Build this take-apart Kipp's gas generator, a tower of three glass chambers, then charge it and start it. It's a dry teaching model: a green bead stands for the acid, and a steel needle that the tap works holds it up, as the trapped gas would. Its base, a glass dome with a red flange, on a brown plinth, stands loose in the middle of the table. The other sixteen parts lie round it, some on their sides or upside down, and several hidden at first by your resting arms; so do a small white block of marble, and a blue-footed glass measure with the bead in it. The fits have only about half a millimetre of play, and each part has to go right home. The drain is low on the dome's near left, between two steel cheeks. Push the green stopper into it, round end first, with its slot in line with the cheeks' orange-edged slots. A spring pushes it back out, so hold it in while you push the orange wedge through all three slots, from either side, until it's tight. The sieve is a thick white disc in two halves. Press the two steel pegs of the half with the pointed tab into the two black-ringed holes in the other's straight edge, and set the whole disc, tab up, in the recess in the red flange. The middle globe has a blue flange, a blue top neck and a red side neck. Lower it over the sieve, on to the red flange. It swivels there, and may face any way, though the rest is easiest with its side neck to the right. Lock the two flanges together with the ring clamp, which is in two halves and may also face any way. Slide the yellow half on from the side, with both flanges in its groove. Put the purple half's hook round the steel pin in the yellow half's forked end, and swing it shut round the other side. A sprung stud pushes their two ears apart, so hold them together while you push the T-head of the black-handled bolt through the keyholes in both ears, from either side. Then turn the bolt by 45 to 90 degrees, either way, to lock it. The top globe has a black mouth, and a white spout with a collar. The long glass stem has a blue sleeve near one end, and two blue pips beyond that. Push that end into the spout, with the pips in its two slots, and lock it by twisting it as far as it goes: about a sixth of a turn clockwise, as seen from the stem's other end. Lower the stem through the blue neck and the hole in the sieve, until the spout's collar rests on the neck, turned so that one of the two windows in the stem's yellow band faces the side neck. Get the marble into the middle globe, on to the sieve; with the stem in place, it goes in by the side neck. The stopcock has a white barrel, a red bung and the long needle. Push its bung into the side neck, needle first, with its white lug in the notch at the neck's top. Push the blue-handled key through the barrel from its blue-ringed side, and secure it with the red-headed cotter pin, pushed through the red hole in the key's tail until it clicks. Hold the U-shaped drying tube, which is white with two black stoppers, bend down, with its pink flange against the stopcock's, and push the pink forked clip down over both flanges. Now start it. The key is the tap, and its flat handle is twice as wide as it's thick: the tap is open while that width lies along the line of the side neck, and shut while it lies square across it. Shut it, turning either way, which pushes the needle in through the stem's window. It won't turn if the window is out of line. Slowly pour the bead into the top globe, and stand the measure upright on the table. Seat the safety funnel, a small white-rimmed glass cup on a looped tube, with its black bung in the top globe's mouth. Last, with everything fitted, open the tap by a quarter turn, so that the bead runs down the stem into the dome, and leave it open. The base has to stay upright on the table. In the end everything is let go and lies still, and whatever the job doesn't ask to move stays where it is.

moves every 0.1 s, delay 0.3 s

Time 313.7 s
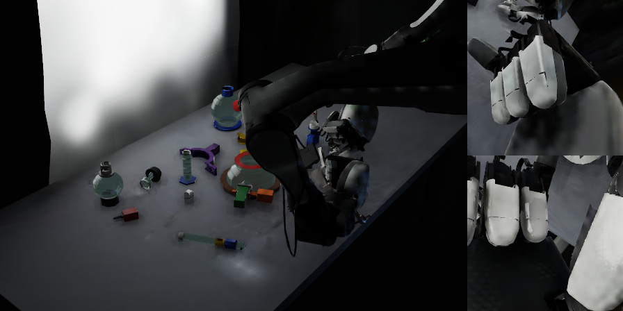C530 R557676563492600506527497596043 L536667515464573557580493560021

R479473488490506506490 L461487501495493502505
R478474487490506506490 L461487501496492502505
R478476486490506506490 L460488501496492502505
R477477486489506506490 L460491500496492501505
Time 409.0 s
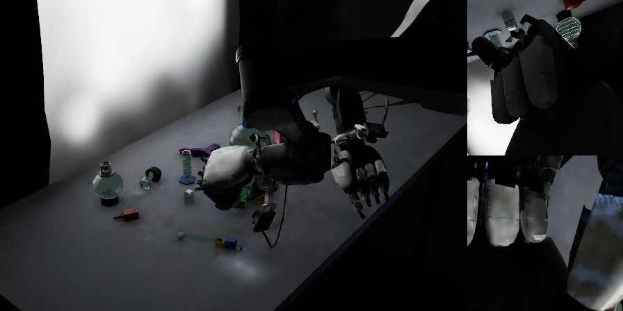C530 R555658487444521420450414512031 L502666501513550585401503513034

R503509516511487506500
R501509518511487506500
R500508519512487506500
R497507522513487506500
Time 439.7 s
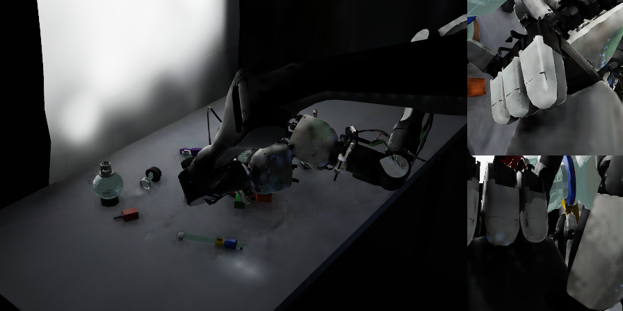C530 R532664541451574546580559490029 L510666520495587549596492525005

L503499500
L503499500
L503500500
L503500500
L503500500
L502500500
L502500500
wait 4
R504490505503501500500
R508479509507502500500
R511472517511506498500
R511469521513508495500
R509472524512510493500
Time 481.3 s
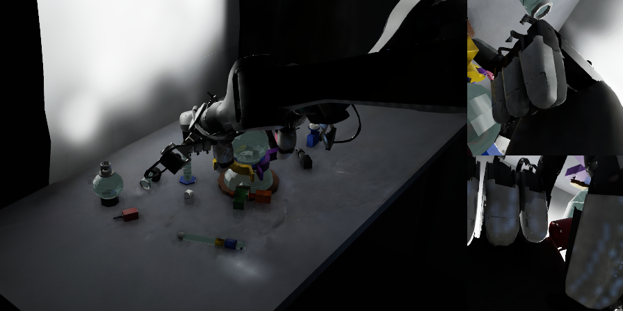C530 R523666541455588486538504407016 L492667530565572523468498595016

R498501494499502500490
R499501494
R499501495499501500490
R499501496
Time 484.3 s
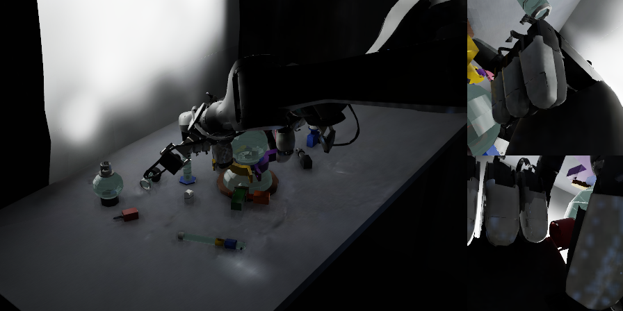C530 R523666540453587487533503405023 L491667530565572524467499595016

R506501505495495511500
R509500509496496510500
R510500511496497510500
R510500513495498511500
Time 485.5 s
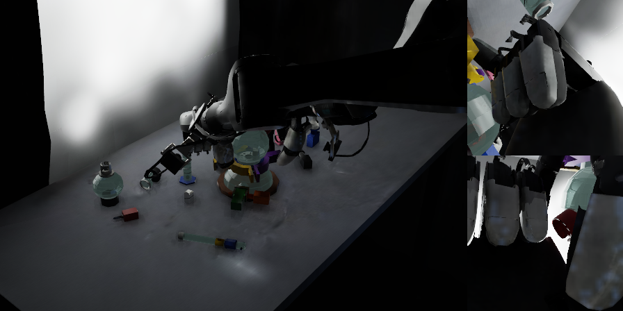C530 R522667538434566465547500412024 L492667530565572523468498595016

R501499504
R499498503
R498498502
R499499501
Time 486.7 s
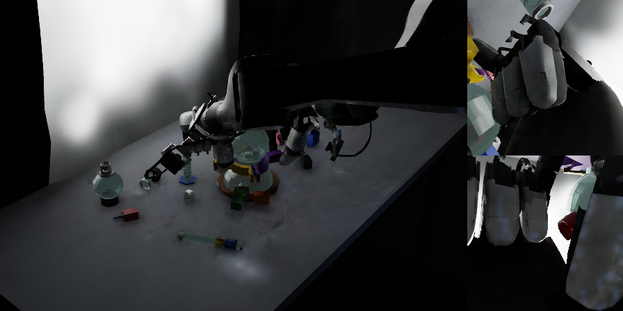C530 R524667539434567466545500411024 L492667530566572523468498595016

R515483510507497496505
R513486509510495494505
R511491507512493493505
R511495504512492492505
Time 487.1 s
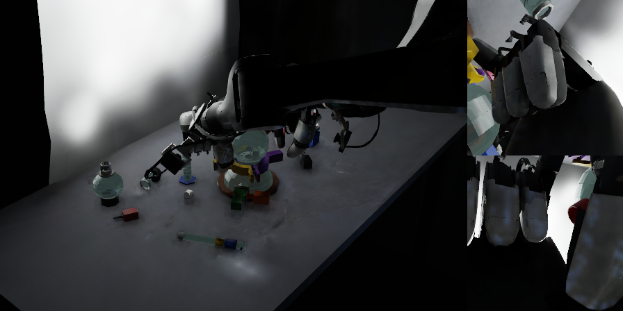C530 R529662542437571469548504412024 L492667530566572523468498595016

R510497504513492492506
R510498505513493492505
R510499505513493492506
R510500505513493492505
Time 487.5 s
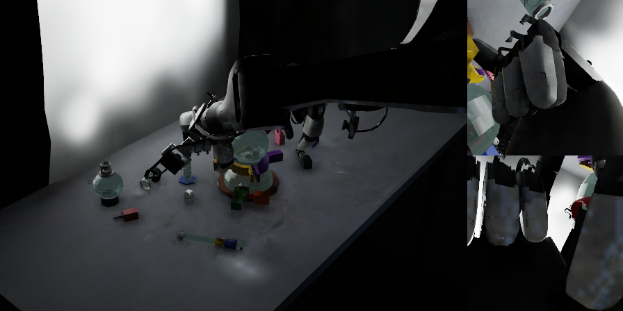C530 R534659545449583477558513419025 L492667530566572523468498595016

R510501506513493492506
R510501506514492492505
R510501506514492491506
R511502505513493491505
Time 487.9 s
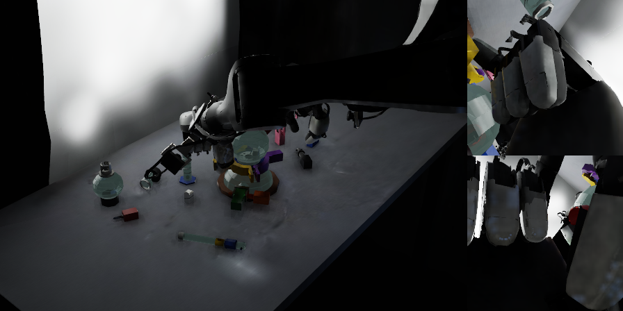C530 R538658549461592491566521428027 L492667530566572523468498595016

R510502505513493492506
R510501506514493492505
R509501506514493491506
R509501506514494491505
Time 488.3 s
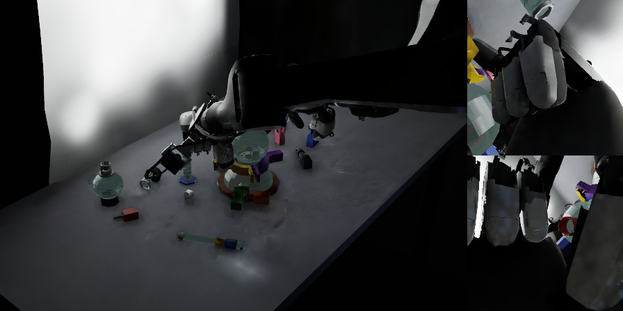C530 R541658553472596507576526441028 L492667530566572523468498595016

R508501506514493492506
R508502505514493492505
R508502505514493491506
R508502504514493491505
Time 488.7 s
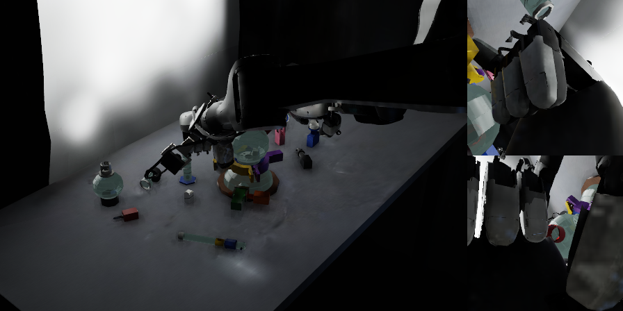C530 R545657556482595525584528454029 L492667530566572523468498595016

R507502504514493492506
R507503504514493492505
R507504503514493492505
R507504503514493492505
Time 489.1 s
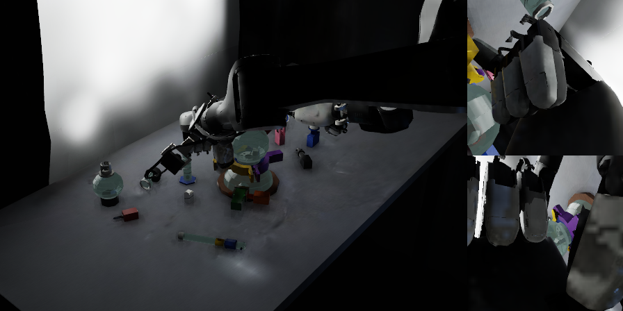C530 R547656558490590543591526468031 L492667530566572523468498595016

R507504502514493491505
R507504502514494491500
R507506502514493492500
R507508501513493493500
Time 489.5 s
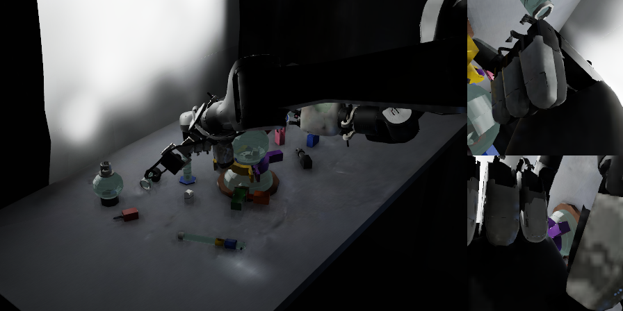C530 R550656560495579561596520481032 L492667530566572523468498595016

R506508501508496494500
R506508500507497495500
R505507500508496495500
R506508500509495494500
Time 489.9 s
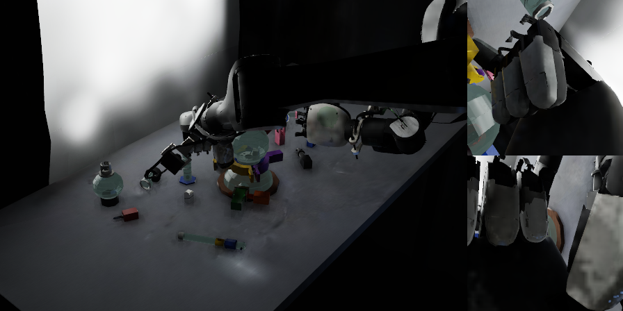C530 R552658561497568573599513492032 L492667530566572523468498595016

R505508500506496496500
R503505500502498498500
R501502500
hold
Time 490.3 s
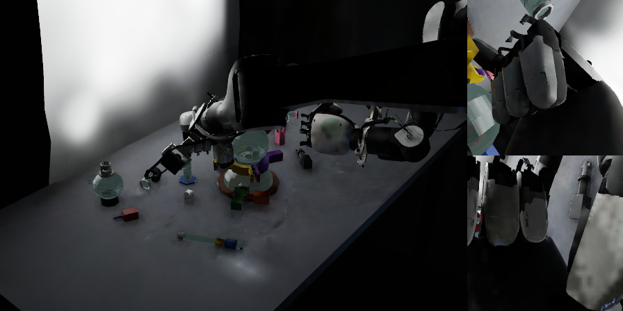C530 R554659561496560580600508498032 L492667530566572523468498595016

hold
R495505495500499499500
R490508490500497498500
R482515482499495496500
R478520477499493495500
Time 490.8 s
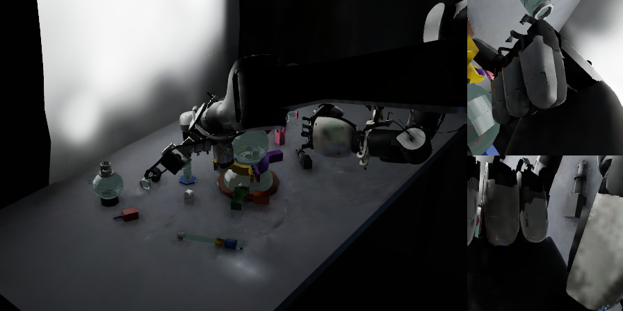C530 R554660561496560580600507499032 L492667530566572523468498595016

R479519478499494496500
R483518480498494496500
R485517483498495496500
R488516486498496496500
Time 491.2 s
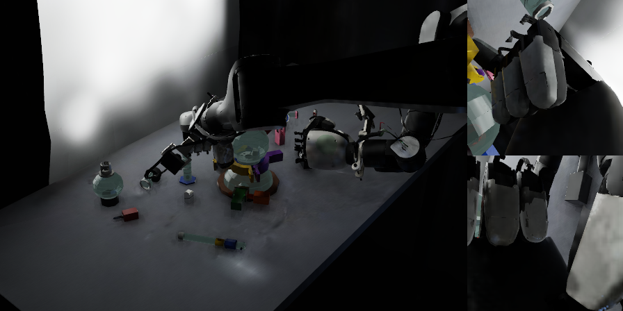C530 R547666555494560580600501507032 L492667530566572523468498595016

R492510491499497498500
R494509496499498498500
R496510500
R497510501499499499500
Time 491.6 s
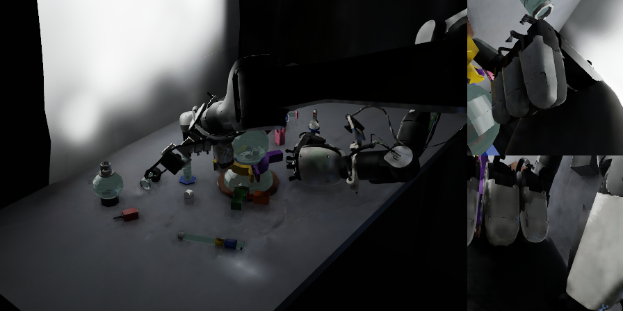C530 R543672549492562578599497512032 L492667530566572523468498595016

R498509500
R498507502500499499500
R499507504
R500507506
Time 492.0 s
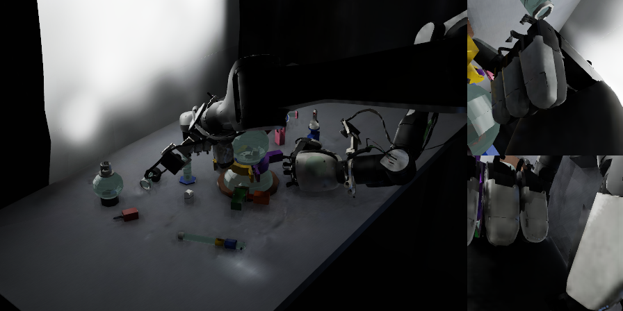C530 R541675550492563577599496514032 L492667530566572523468498595016

R500506506
R500504503500500499466
R501503502500500499466
R502503502500500499481
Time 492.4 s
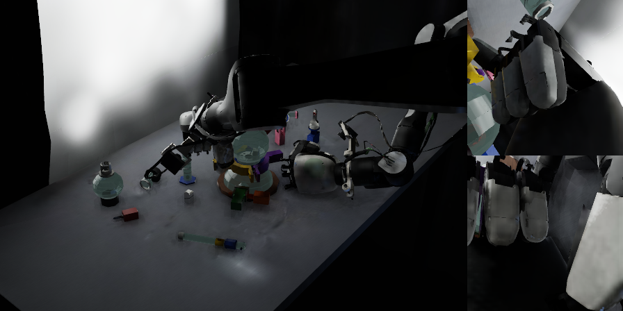C530 R541676551491563577599496515032 L492667530566572523468498595016

R502503502500500499487
R502503502500500499487
R501503501499500499487
R501503501
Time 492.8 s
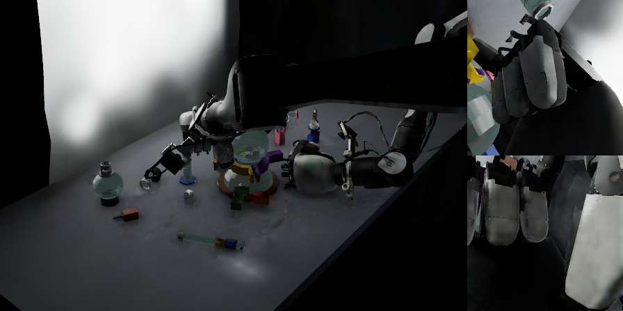C530 R540676551491563577599496515017 L492667530566572523468498595016

R501503500
R501503499
R501503499
R501503500
R501503500
R501503500
R501503500
R501503500
R501503500
R502503500
R502503500
R501502500
R501502500
R501502500
R501493500
R501484500500501499490
R500486501
R497487500
R496489500502500503490
R496489499502500503490
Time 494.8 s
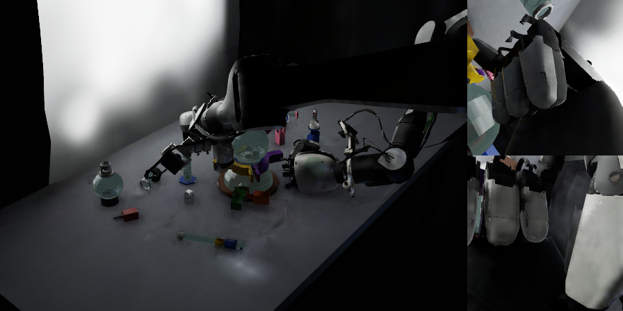C530 R542676551494565576599492514017 L492667530566572523468498595016

R496489499502500504490
R495489499502499504490
R496492499
R498495500
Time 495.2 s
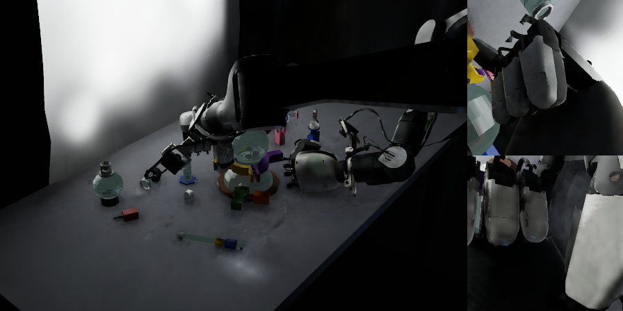C530 R542676551494565576599492514017 L492667530566572523468498595016

R499497501
hold
hold
hold
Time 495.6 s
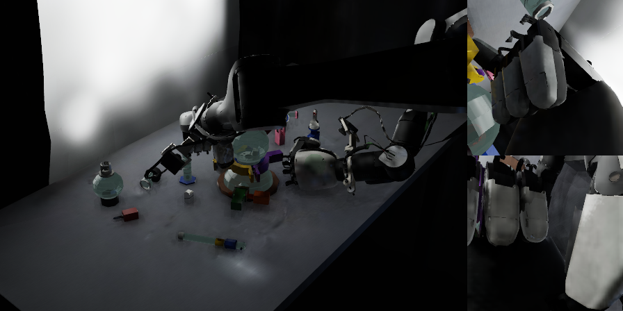C530 R541674551492564577599494515017 L492667530566572523468498595016

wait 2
R504493497497501500490
R507486494494502500490
R508472490490504503490
R508461487487506505490
R505457487487507508490
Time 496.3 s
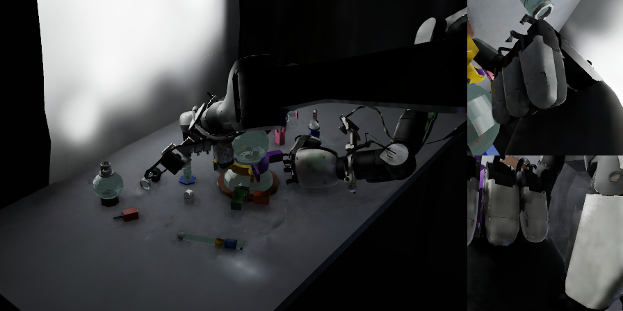C530 R542672550493566574599495514017 L492667530566572523468498595016

R501458488488507509490
R497465490489508510490
R493470490489508511490
R489477493491507512490
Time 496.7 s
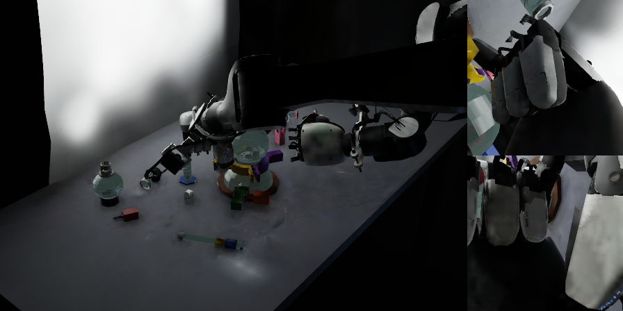C530 R545658545493577563600505505017 L492667530566572523468498595016

R487483495493506514490
R488497497495504514490
R490509496497502513490
R495516498500500508490
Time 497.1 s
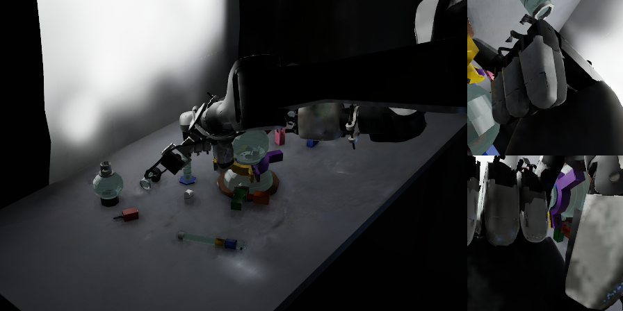C530 R542648543486583554597522493017 L492667530566572523468498595016

R500519499501499504490
R501517499501498502490
R501513499501498502490
R501512499
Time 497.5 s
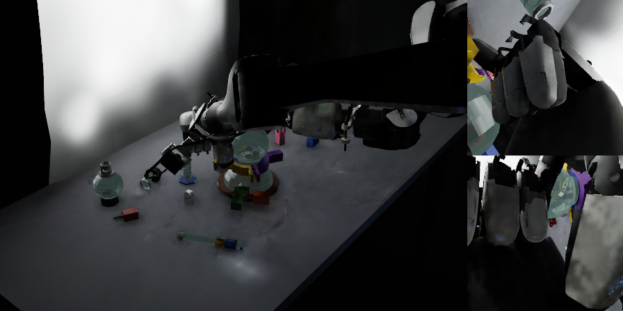C530 R538651543474581552593536491017 L492667530566572523468498595016

R501511499500499501490
R500511499500498502490
R500510499
R501508499
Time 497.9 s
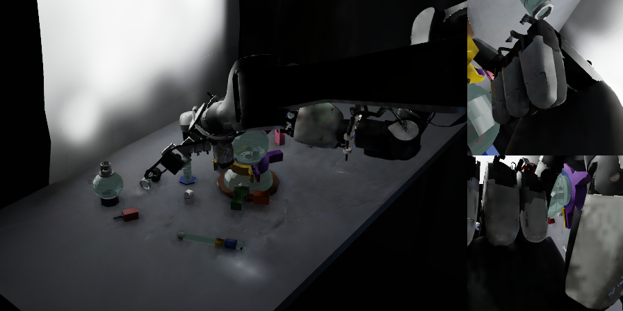C530 R538654543471580553592538493017 L492667530566572523468498595016

R501505499
R500503499
R500502499
R500502499
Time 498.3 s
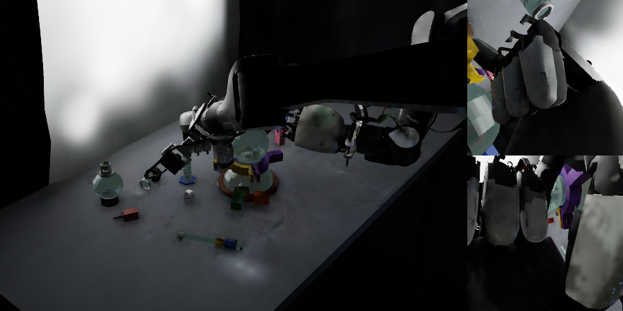C530 R538656543469579553592540494017 L492667530566572523468498595016

R500502499
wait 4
R499498496496500502490
R498497491493500504490
R498494487488500505490
R497492484484500506490
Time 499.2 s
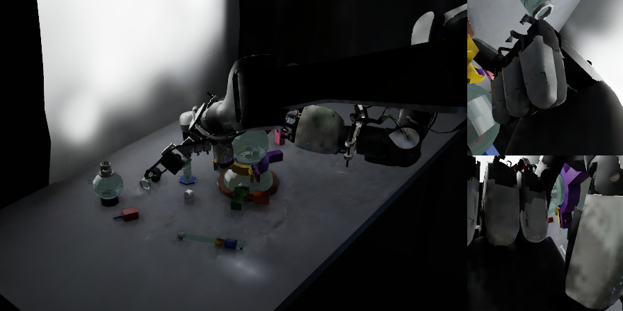C530 R538657542468580551591540493017 L492667530566572523468498595016

R497491484483501506490
R499491487483502505490
R501492491482504504490
R502493493482505503490
